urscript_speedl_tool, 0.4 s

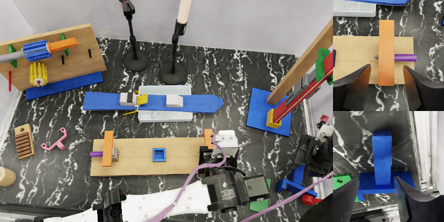R 454 818 172, 5 99 13, 91 0 -41, 54. L 149 742 197, -1 51 86, 100 -2 3, 49. Camera 893, 1 91 41, 100 -1 0

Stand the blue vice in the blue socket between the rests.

speedl(in_tool([-0.001, 0.001, 0.000, 0.00, 0.00, 0.00]), a=5) # right
rq_move(103) # right
speedl(in_tool([0.000, 0.000, 0.000, 0.00, 0.00, 0.00]), a=5) # left
rq_move(117) # left
